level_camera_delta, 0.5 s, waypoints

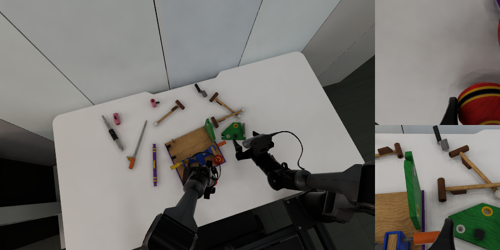R 227 767 191, -29 58 77, 94 0 35, 80. L 100 882 36, 26 97 -4, 11 1 99, 49. Camera 916, 0 95 31, 100 0 0

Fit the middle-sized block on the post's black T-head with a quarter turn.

R500500500500500500501 L499506501501501500457
